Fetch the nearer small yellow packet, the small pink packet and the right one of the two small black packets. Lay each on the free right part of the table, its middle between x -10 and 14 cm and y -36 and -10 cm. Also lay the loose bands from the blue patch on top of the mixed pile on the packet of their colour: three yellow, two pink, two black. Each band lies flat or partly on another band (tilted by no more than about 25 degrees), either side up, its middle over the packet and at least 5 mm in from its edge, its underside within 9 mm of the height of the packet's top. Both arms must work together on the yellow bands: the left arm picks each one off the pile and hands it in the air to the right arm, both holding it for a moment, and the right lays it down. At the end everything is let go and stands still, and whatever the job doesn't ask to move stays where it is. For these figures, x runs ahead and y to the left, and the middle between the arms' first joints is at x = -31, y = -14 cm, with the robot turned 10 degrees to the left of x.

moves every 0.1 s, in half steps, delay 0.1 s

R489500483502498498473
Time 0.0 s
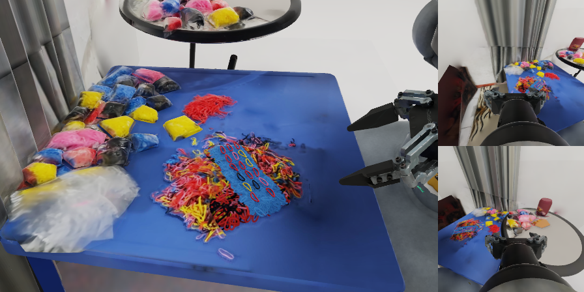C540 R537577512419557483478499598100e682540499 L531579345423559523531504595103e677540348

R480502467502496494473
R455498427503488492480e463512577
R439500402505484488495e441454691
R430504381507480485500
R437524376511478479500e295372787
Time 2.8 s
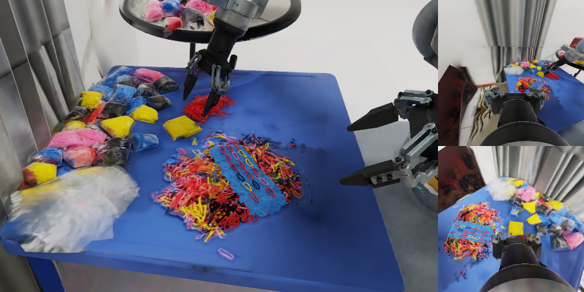C540 R480628439461587470442502582077e560531530 L531579345423559523531504595103e677540348

R490508499e471470492
R492506499e465460492
R488504503
R490506501
R492510497
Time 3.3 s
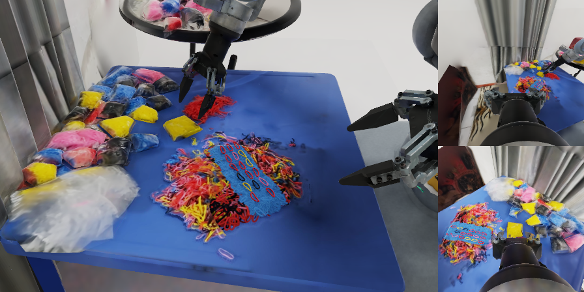C540 R478630439461587470442502582077e556526529 L531579345423559523531504595103e677540348

R492510497e475476488
R494508498e471468488
R490506501
R492508499
R496510494
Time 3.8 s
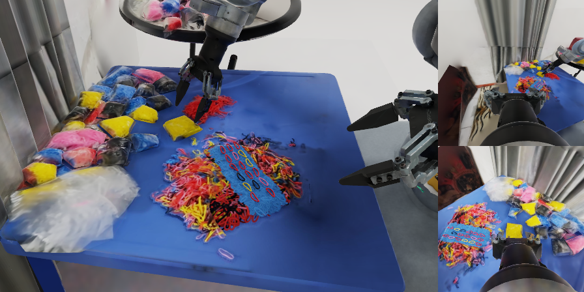C540 R476632438461587470442502582077e552523526 L531579345423559523531504595103e677540348

R496512496e483486487
R498512496e481482487
R496510498
R494510498
R498512498
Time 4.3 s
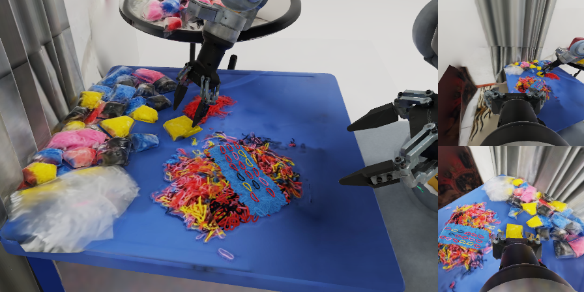C540 R475634438460587470442502582077e549521524 L531579345423559523531504595103e677540348

R500512498
R502514498e487490487
R502514498e485490487
R498508500
R498508500
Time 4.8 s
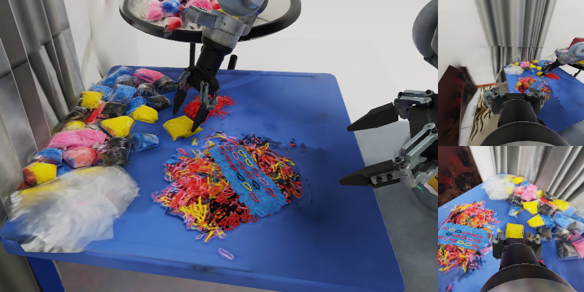C540 R475637437461587470442502582077e548521522 L531579345423559523531504595103e677540348

R500510498
R502510498
R504512498
R504514498e493498490
R504512500e491494491
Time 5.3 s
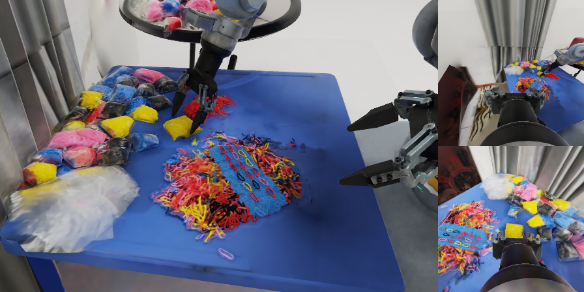C540 R475639437461587470442502582077e547521521 L531579345423559523531504595103e677540348

R502510500
R500510500
R504510500
R500500500
R500500500
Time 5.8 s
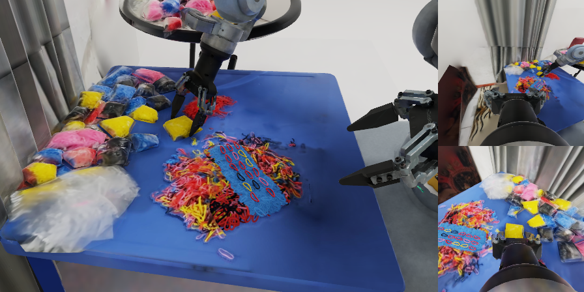C540 R474639437460587470442502582077e546521520 L531579345423559523531504595103e677540348

hold
hold
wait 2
R506498498
R508494497500500502500
R508494497500500502460
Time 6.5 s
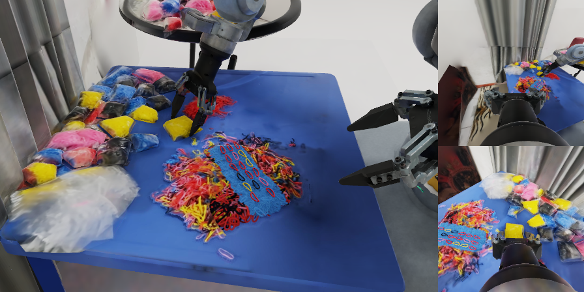C540 R474639437460587470442501582077e546521520 L531579345423559523531504595103e677540348

R504496500500500500460
R500498500500500500460
R500498500500500500460
R500498500500500500460
R500498500500500500460
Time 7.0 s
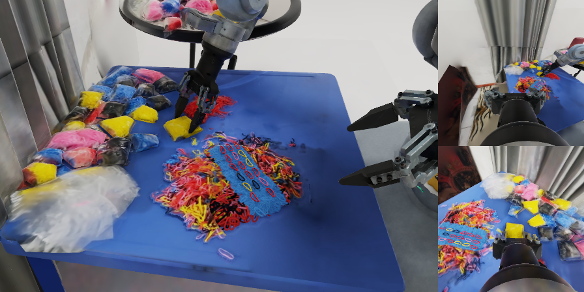C540 R475639437460587471442501582058e546519521 L531579345423559523531504595103e677540348

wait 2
R500476500
R500454500
R521442509498496502490
R547448517498494502490
R591474536500490500490
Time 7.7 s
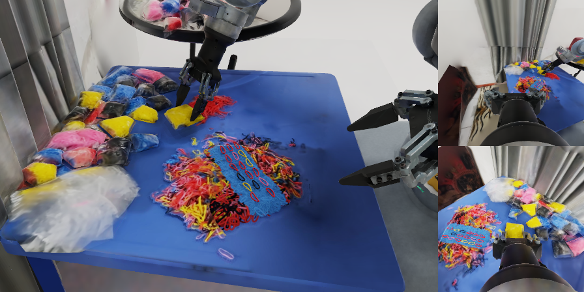C540 R479629440460587470441501581058e550515528 L531579345423559523531504595103e677540348

R619492540500484500490
R636506547500484498490
R635504541498484498490
R637502535498482498490
R640502530500482498490e582494558
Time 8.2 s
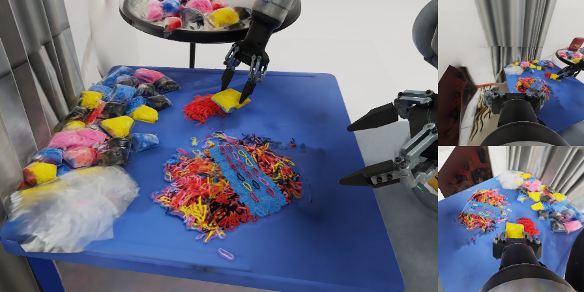C540 R508629452463586465431500572058e565510544 L531579345423559523531504595103e677540348

R642500518500482496490e584502552
R647502510498482496490
R644502498498482498490
R648504494498482496490
R624510491498484496490e551510518
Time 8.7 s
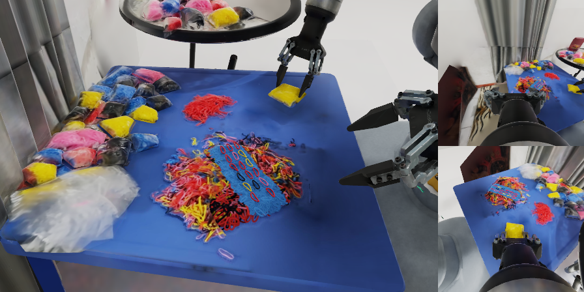C540 R542629456470586460420500560057e581509554 L531579345423559523531504595103e677540348

R600522495500488496490e543518511
R556538496
R524548496
R504542502
R504530504
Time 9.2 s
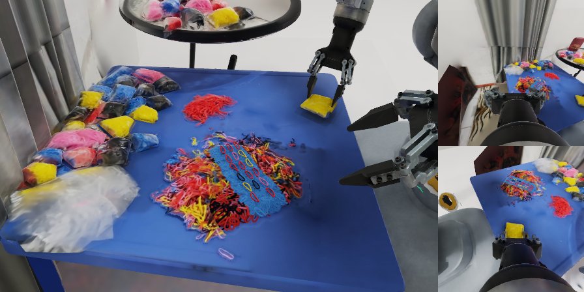C540 R555637455473587458417501555057e586513555 L531579345423559523531504595103e677540348

R502514502500500500515
R502506502500500500515
R502502502500500500513
R502502502500500500505
R502502502
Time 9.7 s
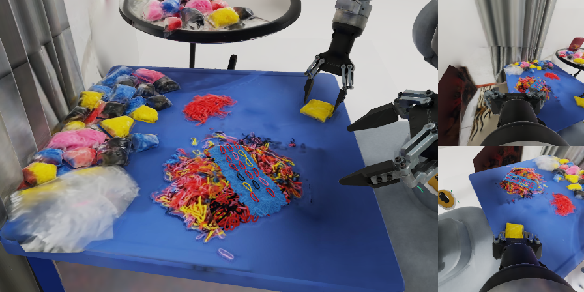C540 R555638455473587458417501555071e585514554 L531579345423559523531504595103e677540348

R504504502
R504504502
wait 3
R500478500
R500454500
R473444492498510502500
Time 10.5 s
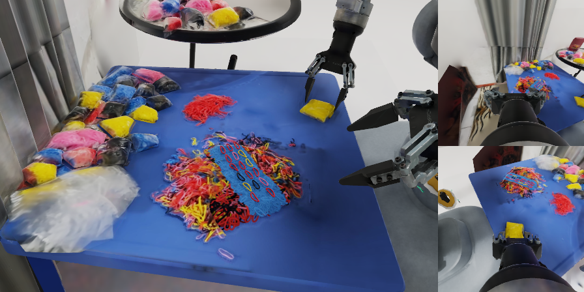C540 R555635456473587459417501556071e585514555 L531579345423559523531504595103e677540348

R447446488498520504500
R403466485499536508500
R374486483499548510500e474558474
R367498483499552510500e471576462
R367502491499556510500
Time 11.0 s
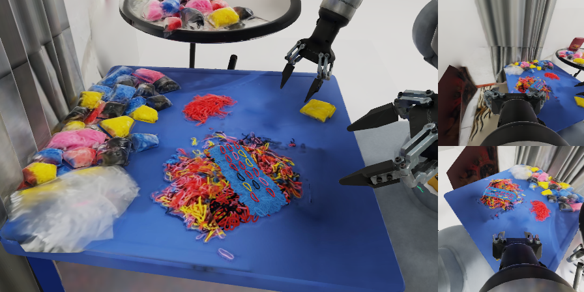C540 R528629454454585474446496584071e581521549 L531579345423559523531504595103e677540348

R367502497499556510500
R370502505499556510500
R383502516499562512500e478580437
R395502521499564512500e485586429
R410508526499566508500
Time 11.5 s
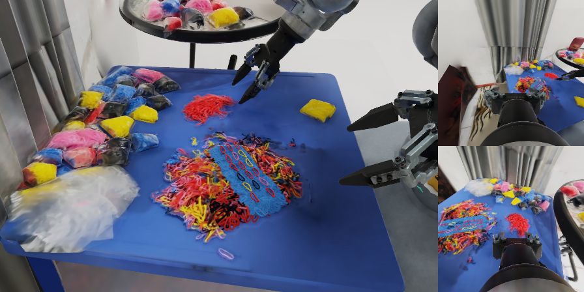C540 R502629456439579500492494600071e573538535 L531579345423559523531504595103e677540348

R406504531499568510500
R404502535499568510500
R406506539499566510500e473556402
R409504544501564510500e475546399
R423510545501562508500
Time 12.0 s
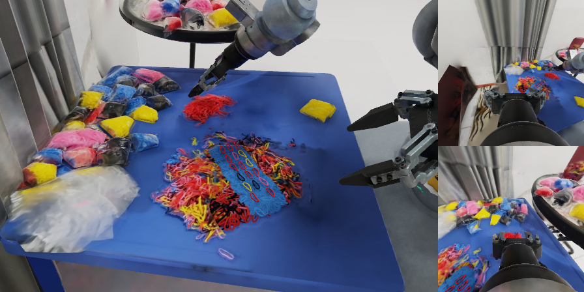C540 R479629464442574535550498587071e566551513 L531579345423559523531504595103e677540348

R433510553501554508500
R442508560501546508500
R460508557500534504500
R471506542500524502500
R484504523500512502500
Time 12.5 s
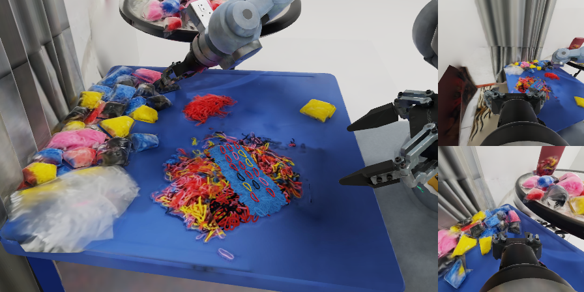C540 R467631475455572553577501563071e560554498 L531579345423559523531504595103e677540348

R492500507
hold
R498498496
R498498496
R498498498
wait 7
R498502502
R496506506
R499508510
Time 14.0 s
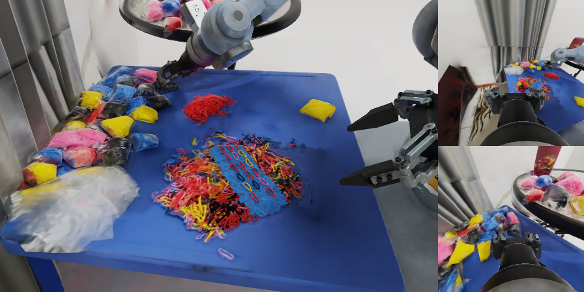C540 R466632476455571554578502563071e559554497 L531579345423559523531504595103e677540348

R501510512
R501512510
R503512508
R503512508
R501514508e490492503
